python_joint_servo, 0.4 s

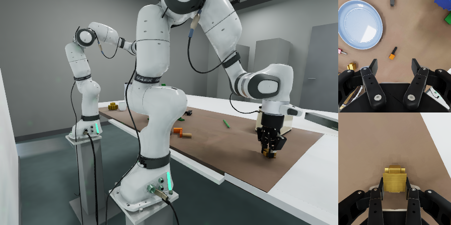R joints 10 0 -46 -144 0 143 0, 378 -665 17, 0 1 -100, -54 -84 -1, 37. L joints -4 -16 -8 -121 -2 106 48, 475 340 265, 1 0 -100, -82 -57 -1, 67. Camera -346 -914 327, 62 75 -22, 77 -64 0
right.servo_j([0.173, -0.007, -0.798, -2.521, -0.008, 2.501, -0.008])
right.gripper.move(0.037)
left.servo_j([-0.065, -0.276, -0.148, -2.107, -0.044, 1.853, 0.841])
left.gripper.move(0.067)

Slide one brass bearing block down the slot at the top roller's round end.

right.servo_j([0.170, -0.058, -0.797, -2.509, -0.072, 2.446, 0.039])
right.gripper.move(0.000)
left.gripper.move(0.068)
